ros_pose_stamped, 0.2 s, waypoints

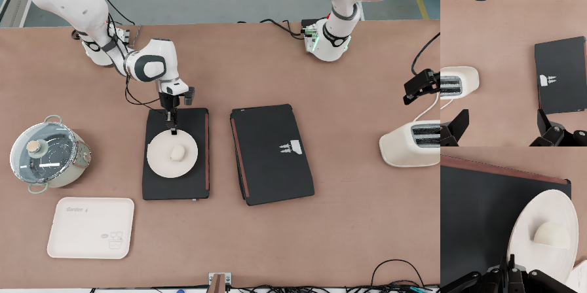R 434 -172 71, 65 2 -76, 76 0 65, 6. L 557 490 515, 0 1 -100, -1 -100 -1, 89. Camera 854 30 1052, -34 -1 -94, 1 100 -2
right_pose: {position: {x: 0.4336, y: -0.1724, z: 0.0712}, orientation: {x: 0.663, y: 0.665, z: 0.250, w: 0.238}}
right_gripper: {position: 0.0061}
left_pose: {position: {x: 0.5570, y: 0.4896, z: 0.5146}, orientation: {x: -1.000, y: 0.007, z: -0.001, w: 0.003}}
left_gripper: {position: 0.0888}

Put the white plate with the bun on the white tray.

right_pose: {position: {x: 0.4291, y: -0.1803, z: 0.0897}, orientation: {x: 0.662, y: 0.667, z: 0.244, w: 0.241}}
right_gripper: {position: 0.0000}
